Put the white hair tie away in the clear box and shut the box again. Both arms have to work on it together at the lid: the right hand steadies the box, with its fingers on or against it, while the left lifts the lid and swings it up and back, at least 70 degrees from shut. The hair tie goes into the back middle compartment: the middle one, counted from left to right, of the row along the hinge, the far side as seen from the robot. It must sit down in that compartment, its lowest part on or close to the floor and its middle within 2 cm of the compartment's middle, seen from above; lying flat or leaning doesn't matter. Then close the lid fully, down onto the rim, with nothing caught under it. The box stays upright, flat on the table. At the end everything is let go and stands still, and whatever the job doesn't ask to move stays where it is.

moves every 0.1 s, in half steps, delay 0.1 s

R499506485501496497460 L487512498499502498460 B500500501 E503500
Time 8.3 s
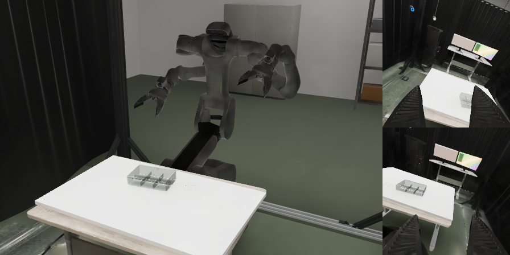C520 R438657734459536416409472532119e540620857 L566610666457533416411467532119e641631787 E500539

R499514469500492496460 L473522496499502498460
R495520444499486494460e421594492 L453538493497504495460e491510500
R494528426500482491460e395616482 L441550491496506493460e487516498
R494534401501476490460 L422566494496508493460
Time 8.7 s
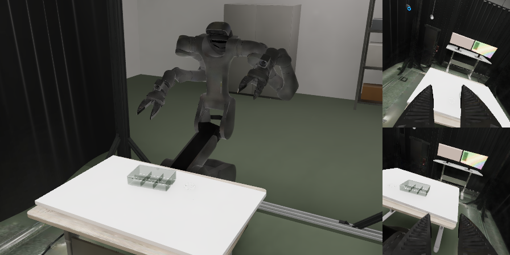C520 R438662726467539414406476525054e531632854 L559616664456533417411470535054e638634785 E500539

R492538384501472488460 L411576491495508491460
R487538375501472488475 L405574488494510492473e424566486
R485540374503474489495 L402576487494510494493e462528500
R483544375504474491500 L394592489495510491500
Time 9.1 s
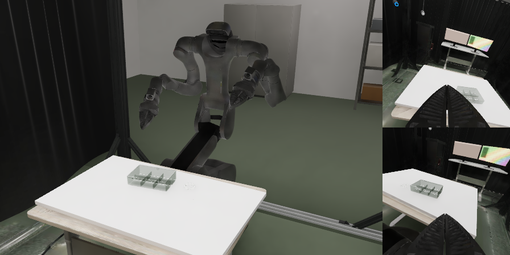C520 R437672705488543411401485506000e507653838 L542630662453533418412476541000e628645781 E500539

R486546376504474491500 L382606488496512488500
R488550377504476491500 L372618489495514487500e528494430
R488552380504476491500 L372620494493514488500e520500414
R487548387504478491500 L394606489493512488500
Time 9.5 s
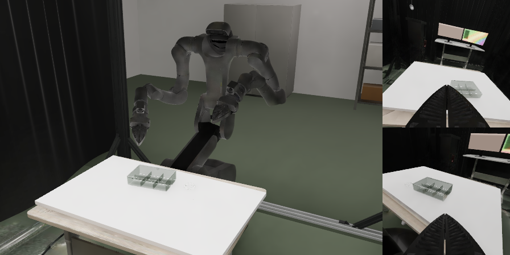C520 R436684681507547412401493488000e485661817 L520648659449534421414482547000e627647773 E500539

R485544392503480494500 L408590481493508490500
R489534408503482496500 L410584476493508490500
R489528424503486496500 L408584477494508492500
R492516447503492496500 L409582474492508493500
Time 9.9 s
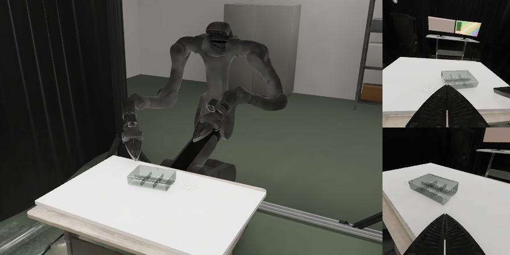C520 R434695662522550416403499474000e471658799 L500669658446535423417490554000e623650759 E500539

R494508464502494499500 L410584476492506493500
R499502482 L413580477494506494500
R501496493 L415576477495506496500
R504498498 L430562479494504497500
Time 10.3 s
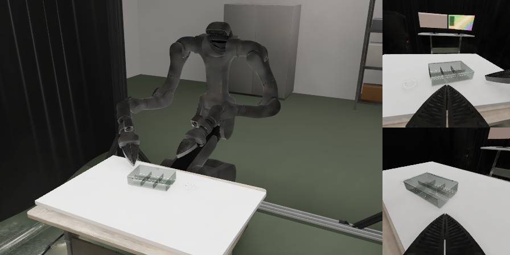C520 R433697656525550417404500471000e467656791 L481688655444535425419497559000e611655749 E500539

L440550482495504496500
L458532486e466504471
L472518490
L487508493
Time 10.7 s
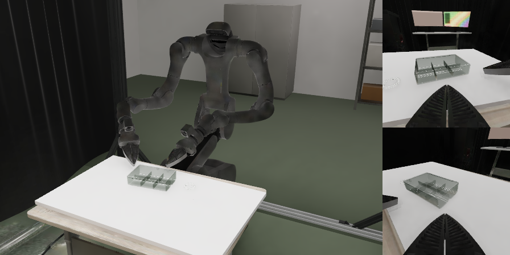C520 R433697656525550417404500471000e467656791 L471697653443534426421500561000e602657744 E500539

L496502497
hold
hold
R507494480 L491500484
R514486458 L484500470
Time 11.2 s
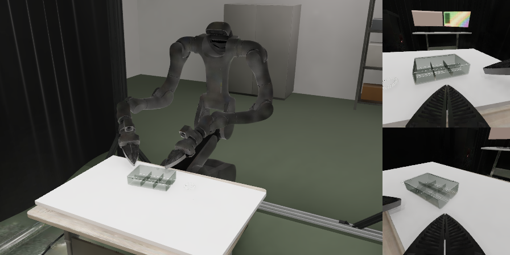C520 R434696655525550417404500471000e467655791 L470698652443534426421500561000e600657742 E500539

R514490454 L475502461
R514500458 L471506459
R513504468 L476502463
R507500476 L480500467
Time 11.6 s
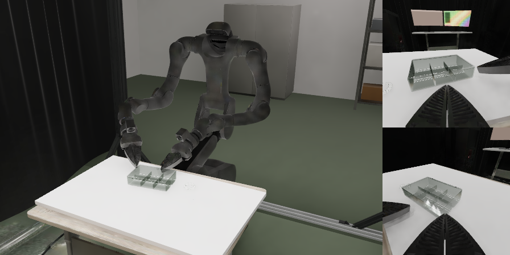C520 R438695647526550417405500470000e467654785 L465700645443534425421501561000e595657738 E500539

R501502486 L485498476
R500502491 L491498482
R499504494 L494492489
R498504496 L499486494
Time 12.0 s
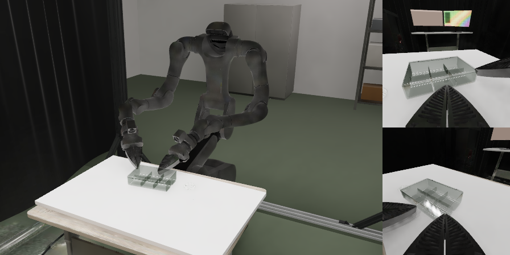C520 R439695645526550417405500470000e468653783 L463699641443534425421501561000e592656735 E500539

R497504499 L499480498
L501476497
R498502501 L502468495
R500502500 L503462494
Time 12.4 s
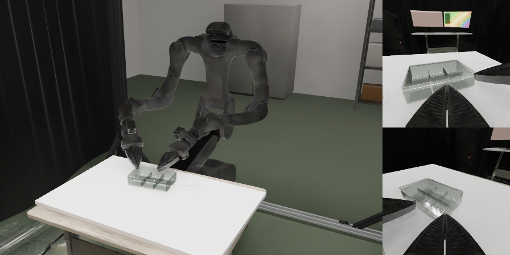C520 R439695644526550417404500470000e468653783 L462695641443534426421500561000e592656735 E500539

L500460491
L499458489
R503502501 L498458488
L497460486
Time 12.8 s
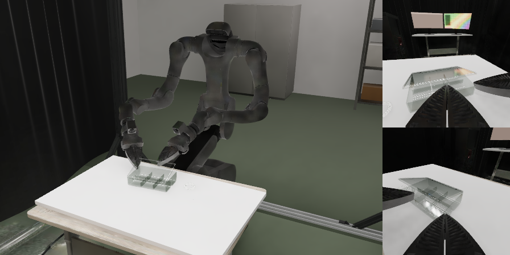C520 R439695644525550417404500471000e468653783 L462687639443534426421500561000e592656733 E500539

L500478491
L500492496
hold
hold
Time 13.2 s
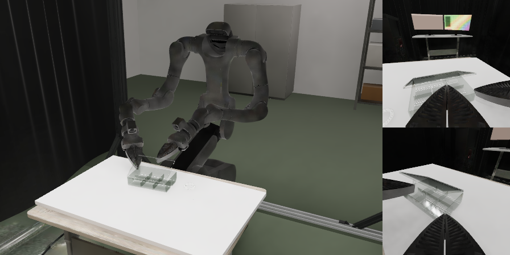C520 R439695644525550417404500471000e468653783 L462683638443534425421500561000e591655732 E500539

R498472501500498500500 L498508492497500499500
R496444502 L497518486
R509452475 L495514487
R526478447 L497504490
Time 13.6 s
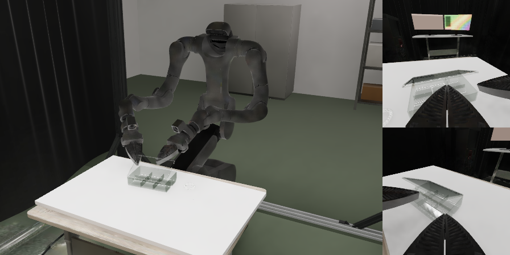C520 R440689644526550418405500470000e467652782 L462686636443534425421501561000e591655731 E500539

R519506463 L496490493
R502522492 L496480493
R496518502 L492466486
R497508504 L490458478
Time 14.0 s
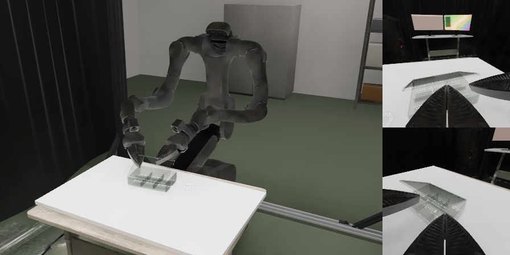C520 R443691639526550418405500470000e468651778 L461684635443533425421501561000e590654730 E500539

R496506502 L488450465
R496504502 L485448460
R496504502 L481450451
R496504502 L477454444
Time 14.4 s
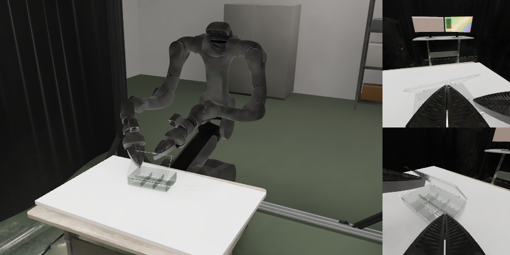C520 R443691639526550417405499470000e468651779 L459675628443533425421501561000e586652725 E500539

R496504502 L478464437
R496504502 L476472434
R496504502 L479484439
R496504502 L480488445
